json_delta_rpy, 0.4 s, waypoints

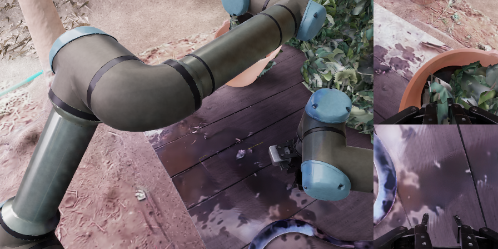R 364 -191 68, 0 0 -100, 94 33 0, 38. L 756 3 171, 16 31 -94, 94 -32 6, 14. Camera -11 -23 833, 55 16 -82, 17 -98 -8

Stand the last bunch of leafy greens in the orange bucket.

{"right": {"position": {"x": 0.0, "y": 0.2, "z": -0.1}, "rotation": {"roll": 0.0, "pitch": 0.0, "yaw": -0.1}, "grip": 0.44}, "left": {"position": {"x": 0.0, "y": -0.1, "z": 0.4}, "rotation": {"roll": 0.0, "pitch": 0.0, "yaw": 0.5}, "grip": 0.34}}
